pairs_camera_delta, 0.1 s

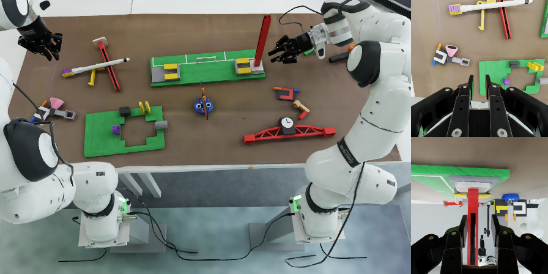R 288 -347 1263, -89 34 30, 20 89 -40, 34. L -510 -269 975, 1 42 91, 100 -8 3, 21. Camera 1089, -1 -42 -91

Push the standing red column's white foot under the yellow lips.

R: position x=-11 y=+10 z=+31 rotation rx=+2.7 ry=+11.3 rz=-8.2 grip=-34 | L: position x=+0 y=+0 z=+0 grip=+1
